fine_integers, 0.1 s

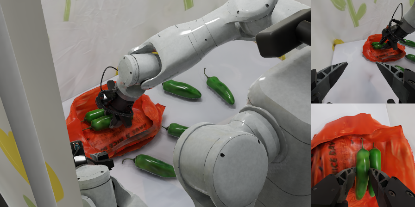R 507 101 33, 35 23 -91, 92 -24 30, 32. L 358 296 141, 78 -23 -58, -29 -96 -2, 79. Camera -296 558 1035, 55 -43 -71, -61 -79 0
50731,10134,3279,23461,19037,6608,3189,35783,29602,14107,26593,-4064,13805,7880

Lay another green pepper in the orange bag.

50755,10117,3247,23451,19024,6621,4408,35783,29602,14107,26593,-4064,13805,7880
